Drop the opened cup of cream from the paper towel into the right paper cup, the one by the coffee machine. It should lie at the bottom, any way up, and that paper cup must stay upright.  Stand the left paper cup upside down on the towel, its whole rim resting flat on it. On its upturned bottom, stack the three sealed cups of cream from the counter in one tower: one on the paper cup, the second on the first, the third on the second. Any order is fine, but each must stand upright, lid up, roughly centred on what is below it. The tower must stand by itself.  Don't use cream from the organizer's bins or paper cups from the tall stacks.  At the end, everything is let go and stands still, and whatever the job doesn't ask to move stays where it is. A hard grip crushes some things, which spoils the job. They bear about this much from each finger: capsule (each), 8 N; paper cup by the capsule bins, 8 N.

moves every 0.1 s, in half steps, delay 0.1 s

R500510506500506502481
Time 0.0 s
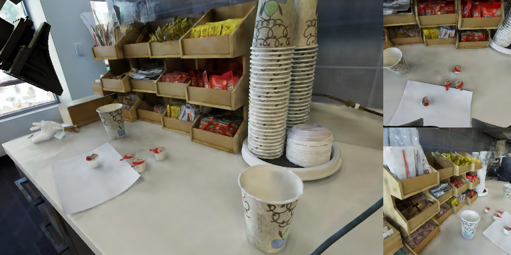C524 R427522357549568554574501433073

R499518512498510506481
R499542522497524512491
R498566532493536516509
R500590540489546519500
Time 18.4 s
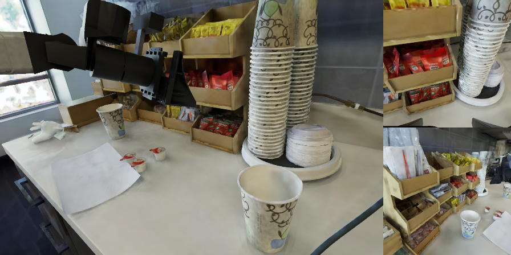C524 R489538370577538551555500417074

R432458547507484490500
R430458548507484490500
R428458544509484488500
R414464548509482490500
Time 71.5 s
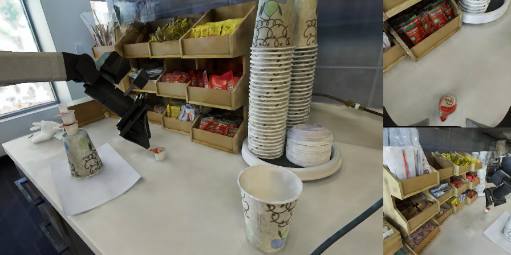C524 R462569383566574509513501401055

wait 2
R512514501
R524530503
R534544504
R534554506
R524552509496496504500
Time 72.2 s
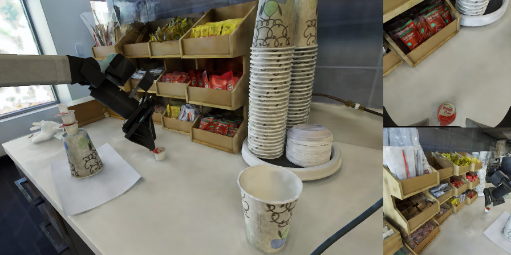C524 R467572382567574508510502401055

R517544511498494506500
R509530512498492504500
R504518510500492504500
R500508508500492502500
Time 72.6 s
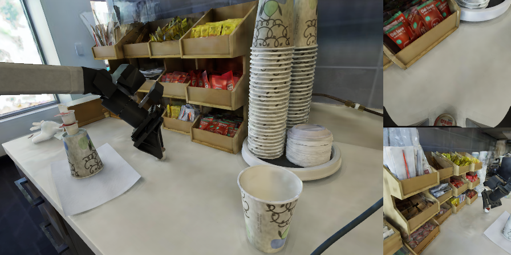C524 R470578382566574507510500400055

R498506508500492502500
R496508508500492504500
R494508506500492504500
R494508506500492504500
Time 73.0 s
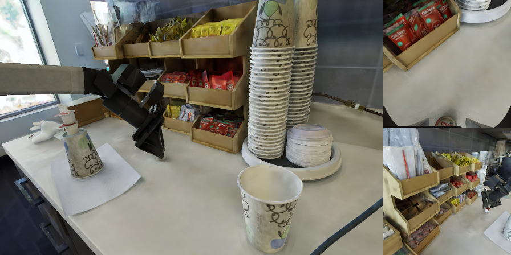C524 R470578383567574508511501401055

R496508504500494504500
R496508502498496502476
R498508500498498502476
R498508500498500502489
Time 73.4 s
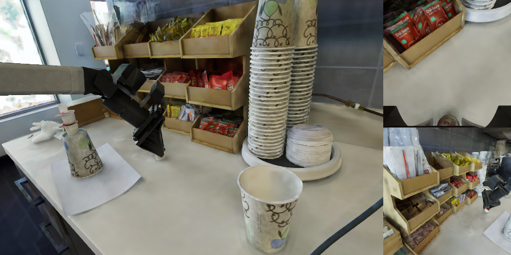C524 R470578384566575510513502401032

R498508498
R498506498
R498506498
R498488498502500498500
R498470498506500496500
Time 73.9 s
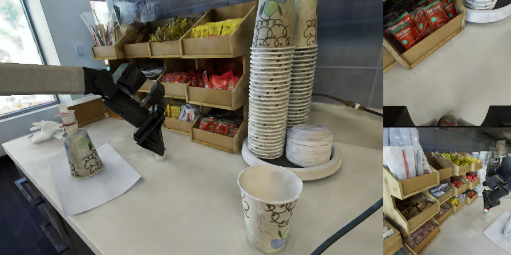C524 R470578384566575510513502401032

R486426505510496492500
R476384509515492487500
R451350512517482485500
R454354506517484485500
R432336507515478485500
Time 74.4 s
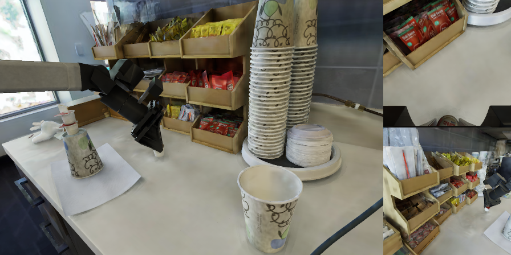C524 R468570385567573515517505402032

R412342504511472487500
R424382498506476492500
R412380492506472492500
R401378483504470492500
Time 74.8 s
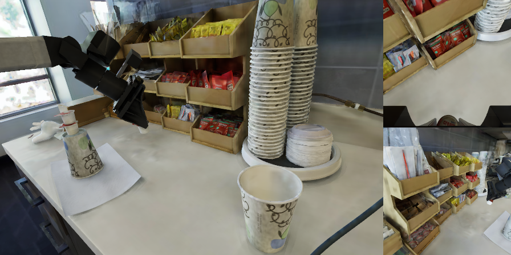C524 R459554387568569527529509405032

R385368474504464492500
R405390475504472494500
R398394467504470494500
R394402459500468494500
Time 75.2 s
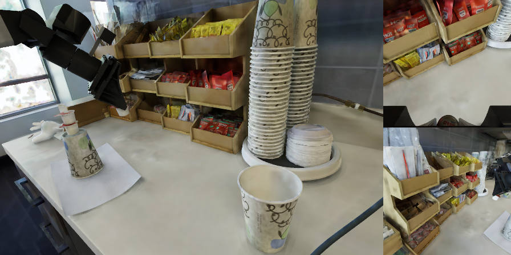C524 R447540387565566538542510410032

R375400448498462494500
R396416453500468494500
R393414445500468494500
R401434441498468496500
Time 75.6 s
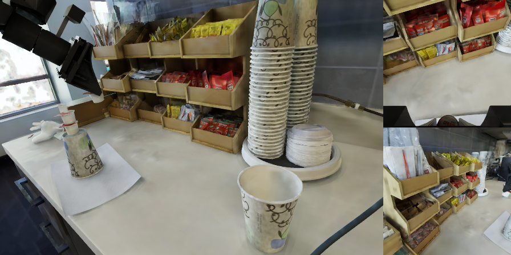C524 R433528383560563549557509418032

R399450439492468496500
R401454441494468496500
R419464446494474498500
R446494459490484500500
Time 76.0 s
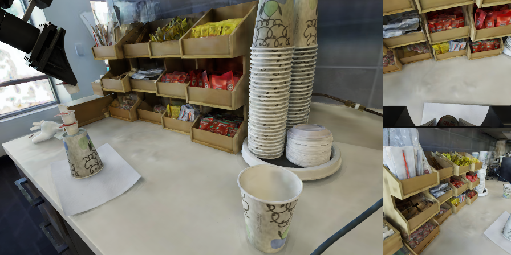C524 R422521379553563556568507427032

R466518470486490505500
R475530477484494505500
R477534481484494505500
R479536483486496505500
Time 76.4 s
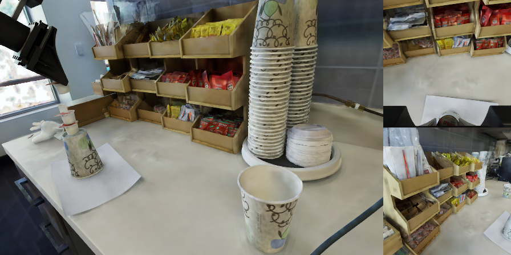C524 R420523378551566555570505429032

R481534485486496505500
R483530489488496505500
R486526491488496505500
R486530491488496505500
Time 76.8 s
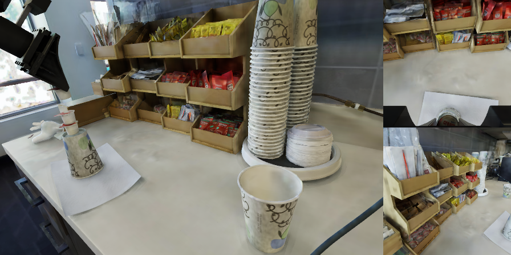C524 R420526378550568553571504429032

R485528489488496505500
R483522487490498504500
R483516487492498502500
R483514485492498502500
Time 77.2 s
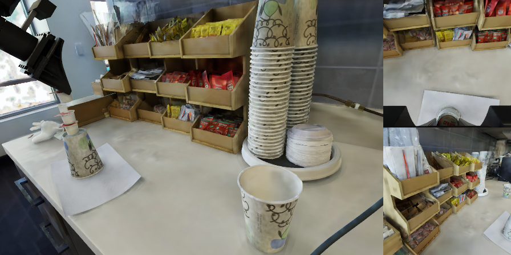C524 R420528378549570552571503429032

R483514485492498502500
R483514485492498502500
R485510485494498502500
R491502486
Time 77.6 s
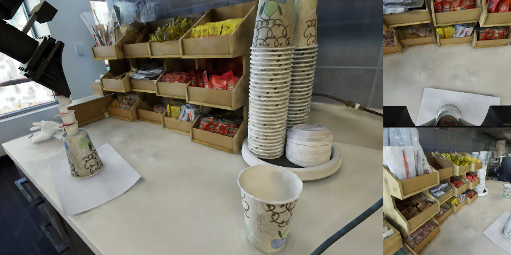C524 R418530378547572551572502430032

R496494490
R498488494
R498486494
R498486496
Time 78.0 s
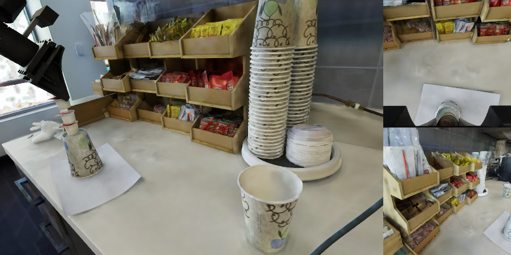C524 R418531377547573550572502430032

R498488496
R500492498
hold
hold
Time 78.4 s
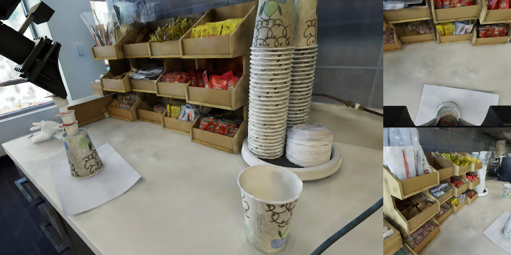C524 R418530376547572551572502430032

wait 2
R502512504496500500500
R502522508494500502500
R502526508492500504500
R502532510492500504500
R502528510492500504500
R504528510492500504500
